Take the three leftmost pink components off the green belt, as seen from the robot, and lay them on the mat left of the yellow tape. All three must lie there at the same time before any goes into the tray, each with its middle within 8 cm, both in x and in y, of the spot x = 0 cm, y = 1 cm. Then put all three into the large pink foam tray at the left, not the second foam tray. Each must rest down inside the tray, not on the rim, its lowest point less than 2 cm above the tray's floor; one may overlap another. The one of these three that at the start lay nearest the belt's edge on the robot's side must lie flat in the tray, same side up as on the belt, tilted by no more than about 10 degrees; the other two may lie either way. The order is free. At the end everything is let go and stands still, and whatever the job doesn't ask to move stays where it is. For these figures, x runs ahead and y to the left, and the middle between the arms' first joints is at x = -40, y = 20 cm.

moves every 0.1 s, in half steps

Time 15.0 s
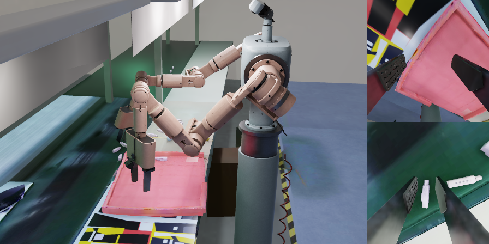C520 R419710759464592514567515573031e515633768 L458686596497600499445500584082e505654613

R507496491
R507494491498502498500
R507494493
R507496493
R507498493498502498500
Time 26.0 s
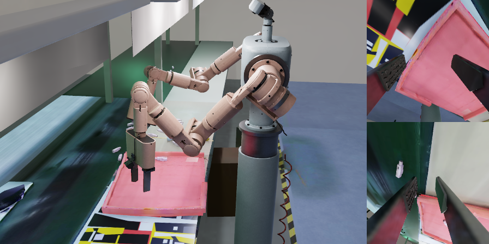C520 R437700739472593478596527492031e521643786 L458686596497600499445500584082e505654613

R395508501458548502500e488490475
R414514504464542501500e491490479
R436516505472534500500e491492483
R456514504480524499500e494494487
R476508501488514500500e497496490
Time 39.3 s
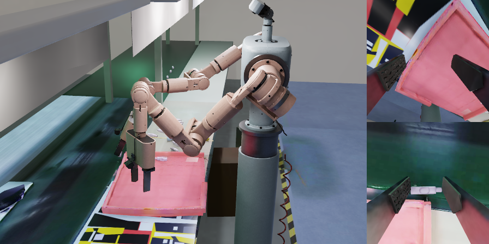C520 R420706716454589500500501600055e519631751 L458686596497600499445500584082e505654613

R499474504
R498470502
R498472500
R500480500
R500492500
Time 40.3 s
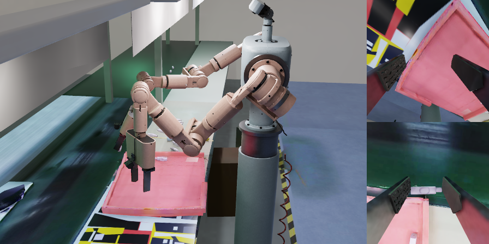C520 R420699716454589500500500600055e517629754 L458686596497600499445500584082e505654613

hold
R503500504500502500500e498500502
R508500511498508498500e501506506
R515500520497516496500e501512510
R524502529497522496500e504518516
R535502535499528496500e505526523
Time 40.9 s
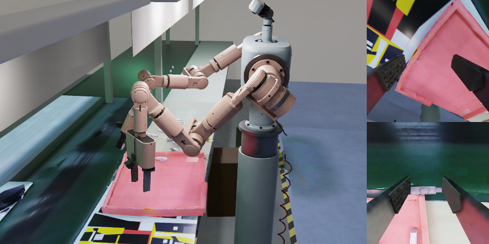C520 R424699721456590505515502599055e518632757 L458686596497600499445500584082e505654613

R546506542499532496500e508530527
R555506545499534496500e511534533
R565508547500536498500e513536534
R576510548502538498500e515538536
R584512546502538498500e515534536
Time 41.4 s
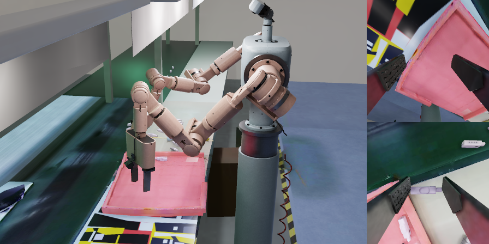C520 R441700733463591518549502587055e521640765 L458686596497600499445500584082e505654613

R589512544504536499500e517534536
R591512545504534499500e517534534
R589510544504532501500e519530534
R587510540506528501500e516526530
R578508535506524501500e516522526
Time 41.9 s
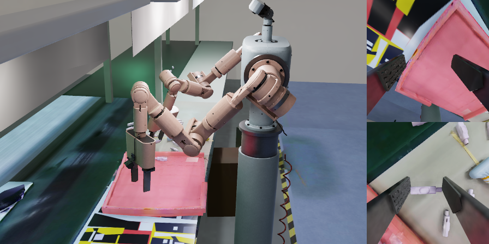C520 R464703744470590532574501567055e525648773 L458686596497600499445500584082e505654613

R565506529504520501500e513518522
R548506521502514502500e511514517
R528504514502506502500e506508511
R511502506e503502504
hold
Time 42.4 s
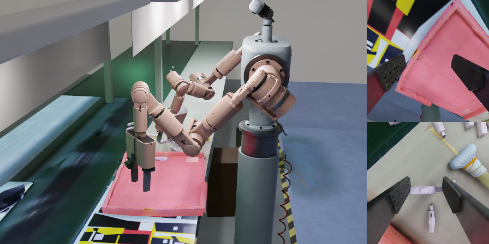C520 R473704748472589537580500560055e527651776 L458686596497600499445500584082e505654613

hold
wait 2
R500512500
R500522500
R500524500
R500518500
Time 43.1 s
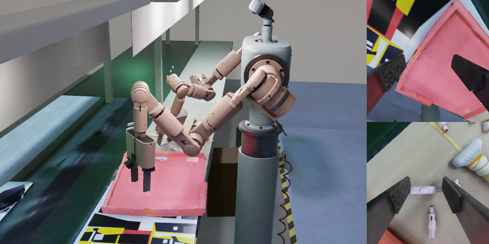C520 R473707748472589536580500561055e529652776 L458686596497600499445500584082e505654613

R502512500
R502512500
R500512500
R500510500
R500504500500502500517
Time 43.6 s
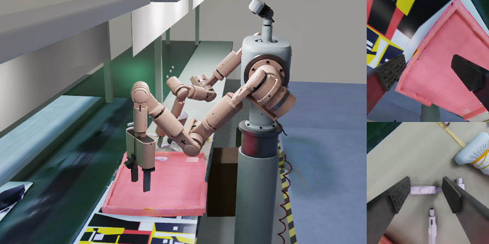C520 R473710748472589537580500560060e529653776 L458686596497600499445500584082e505654613

R500500500500502500517
R500500500500500500506
hold
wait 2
R500488500
R500476500
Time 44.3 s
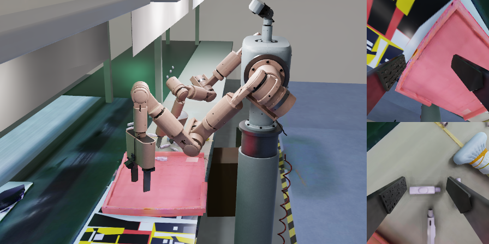C520 R473709748473589537580500560071e529653776 L458686596497600499445500584082e505654613

R498476500
R498476500500500500460
R500472500500500500460
R500474500500500500484
R500488500
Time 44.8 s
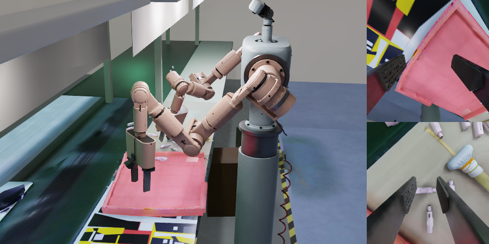C520 R473703749473589538581500559034e527651776 L458686596497600499445500584082e505654613

hold
hold
hold
R500502500498500498500e499498506
R503506504495498495500e497496519
R507510509491498491500e493492535
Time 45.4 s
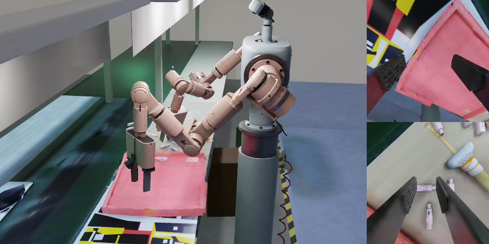C520 R474704748475591534580499560033e526650779 L458686596497600499445500584082e505654613

R514512514484498488500e491488552
R519510517482498486500e491484564
R523506521480500485500e492480570
R529500518479500483500e494476572
R533494517477502483500e497472573
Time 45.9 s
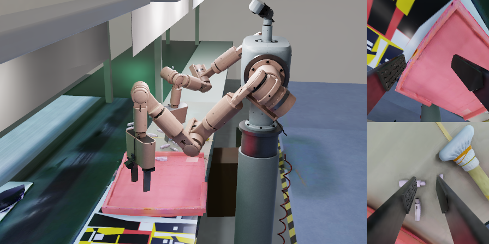C520 R481705751488598517579499562033e525645794 L458686596497600499445500584082e505654613

R533486517477502483500e498472573
R533482515480502485500e501472564
R530480512482504486500e504476554
R523482509486502490500e504480542
R513488504491502495500e501488524
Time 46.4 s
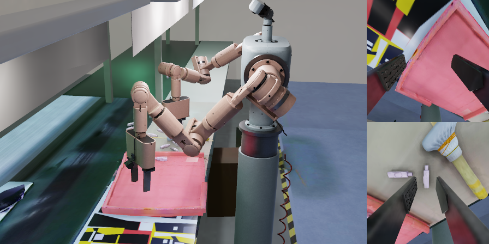C520 R489701754500600501580499561033e525639808 L458686596497600499445500584082e505654613

R505494503e501494510
hold
hold
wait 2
R500512498
R500524498
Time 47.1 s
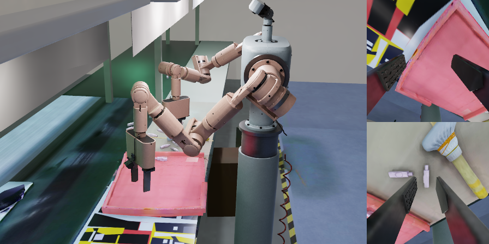C520 R488701754500600500580501560033e525639809 L458686596497600499445500584082e505654613

R502528498
R501528496
R501530496
R502524498
R502520500
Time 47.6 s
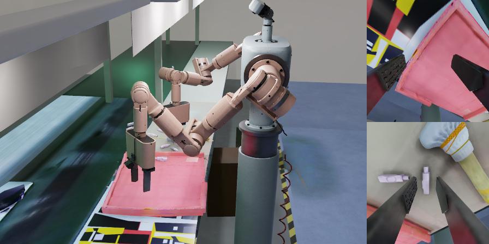C520 R488708754500600500580500559033e527642809 L458686596497600499445500584082e505654613

R502520500
R502518500
R500516500
R500512500
R502508500
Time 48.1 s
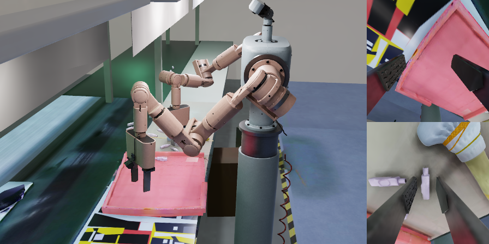C520 R488712754500600500581500559033e528644809 L458686596497600499445500584082e505654613

R500504500500500500476
R500502500500500500476
R500500500500500500491
hold
hold
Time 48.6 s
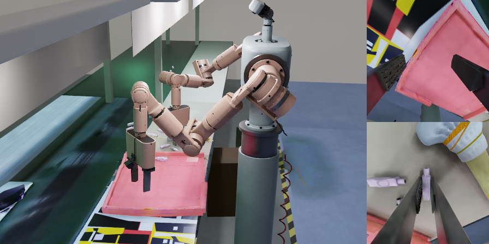C520 R488713754500600500581500559012e529644809 L458686596497600499445500584082e505654613

hold
R502488500500500500505
R500476500
R498472500
R498472500
R500472500
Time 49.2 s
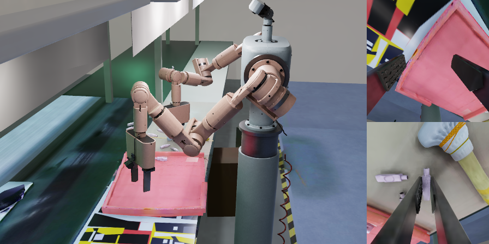C520 R489708754500600500580500560012e527642809 L458686596497600499445500584082e505654613

R500470498
R500472498
R498486500
R498496500
hold
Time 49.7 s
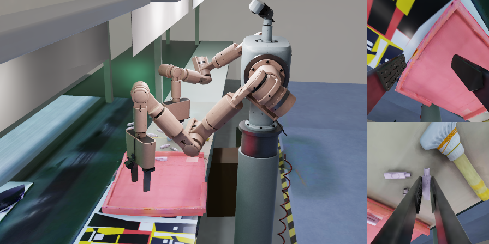C520 R489704754500600500580500560012e526640808 L458686596497600499445500584082e505654613

hold
R504500483500498498500e494500487
R512500442500492498500e483502456
R522498390498486498500e474502417
R537492349497480496500e471500385
R550486331500476498500e474494364
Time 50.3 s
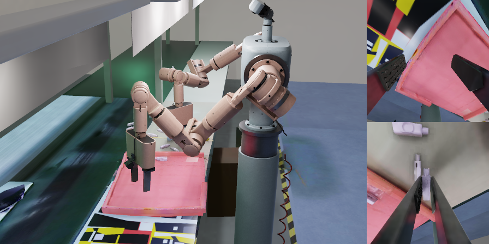C520 R495702729502600499573499568012e521640791 L458686596497600499445500584082e505654613

R558480330500474502500e482488359
R561474348500476502500e493484372
R554476383500482502500e499484397
R536484428500488502500e503488437
R514492470500494502500e502494475
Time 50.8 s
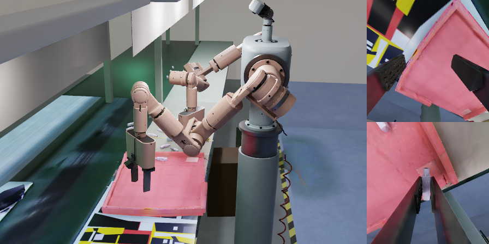C520 R507697699501600499561500579012e519637765 L458686596497600499445500584082e505654613

R503498493
hold
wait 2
R498512500
R500524500
R500528500
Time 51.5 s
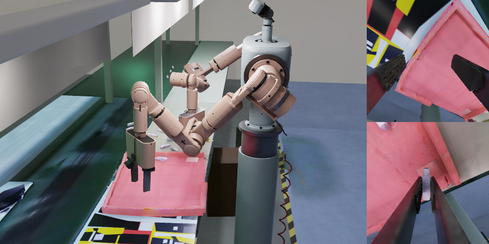C520 R507700699500600500562500579012e520638764 L458686596497600499445500584082e505654613

R500528502
R500526502
R502524500
R502518500
R500512500
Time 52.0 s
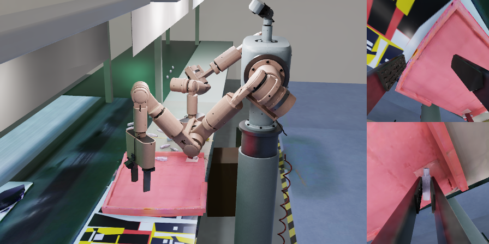C520 R507706699500600500562500579012e521640765 L458686596497600499445500584082e505654613

R500512500
R500510500
R500508500
R500506500500500500520
R500502500500500500520
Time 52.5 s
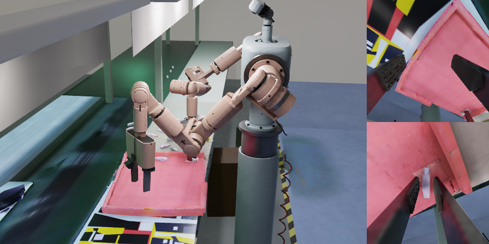C520 R507708699500600500562500579028e522641765 L458686596497600499445500584082e505654613

R500500500500500500507e495494505
Re495494505
hold
hold
R500488502
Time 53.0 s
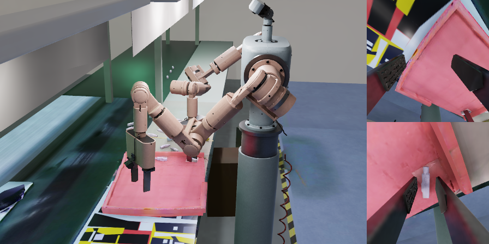C520 R507708699500600500561500579031e521640766 L458686596497600499445500584082e505654613

R500476500
R500476500
R500476500
R500472500
R500478498
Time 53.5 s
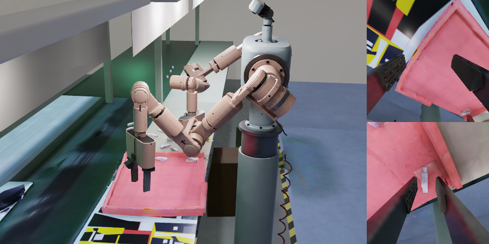C520 R507702700501600501562499578031e520638766 L458686596497600499445500584082e505654613

R500490498
hold
hold
hold
R486502516500504500500e498504516
R456504561498514498500e499512551
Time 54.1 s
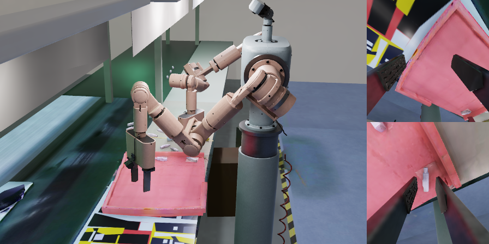C520 R504701702500600499564500577031e520638768 L458686596497600499445500584082e505654613

R426508614498528498500e501518591
R411510650500534500500e506518608
R421508651502532500500e511514602
R451504608502524500500e510508569
R481502547502510502500e504502530
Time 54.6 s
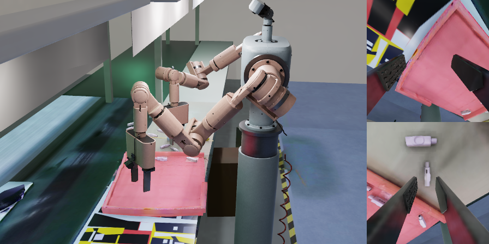C520 R487702733501600500580499559031e521641789 L458686596497600499445500584082e505654613

R496500511
hold
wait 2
R500512498
R500524498
R502530500500498500500
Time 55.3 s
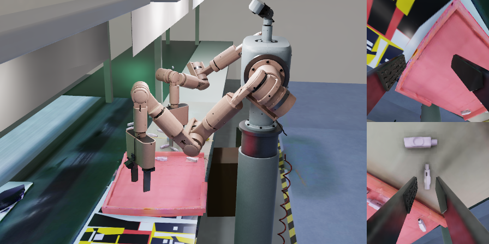C520 R487705733500600500580500560031e522642790 L458686596497600499445500584082e505654613

R502530500
R500518500
R500516500
R500520500
R502518500
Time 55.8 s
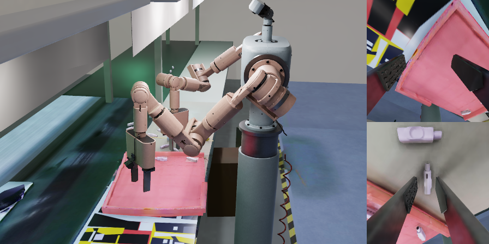C520 R487710733500600500580500560031e523644790 L458686596497600499445500584082e505654613

R500514500
R500512500
R500508500
R500504502500500500477
R500502502500500500477
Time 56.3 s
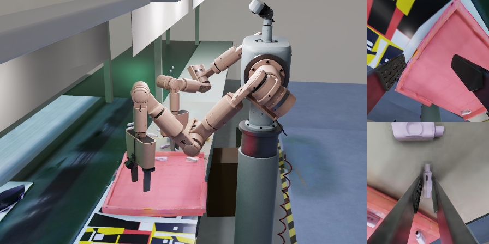C520 R487712733500600500580500560014e524645790 L458686596497600499445500584082e505654613

R500500500500500500492
hold
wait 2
R500488500500500498505
R500476500
R500472500
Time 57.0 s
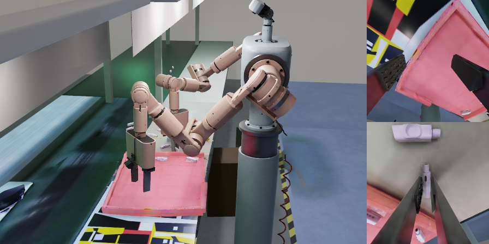C520 R487710733501600500580499560012e523644790 L458686596497600499445500584082e505654613

R500472500
R500472500
R498470498
R498470498
R498470500
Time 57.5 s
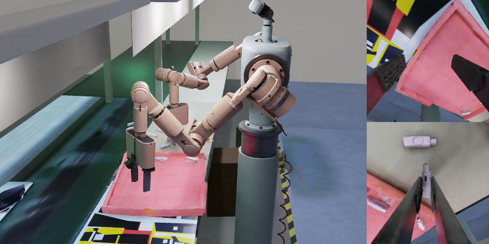C520 R487703733501600500580499561012e521641790 L458686596497600499445500584082e505654613

R500484500
R500496498
hold
hold
R501500478500496500500e496496486
R505502424498488498500e488486445
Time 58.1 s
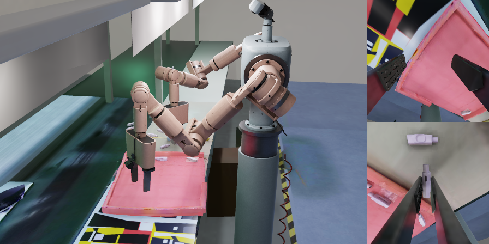C520 R487702729501600500578499562012e520639785 L458686596497600499445500584082e505654613

R515500364496478499500e483474397
R526498331498472498500e485462367
R534494329500472502500e494452359
R534490356503476504500e503454378
R523492410503484504500e507468420
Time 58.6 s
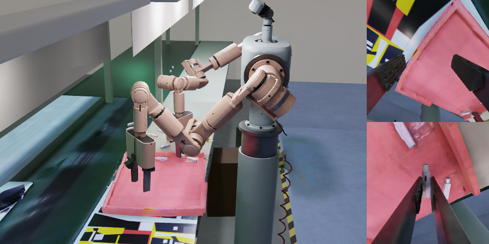C520 R494701692501600500563500577012e518631758 L458686596497600499445500584082e505654613

R513494462500492502500e504488469
R503498493
hold
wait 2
R500512500
R500524500
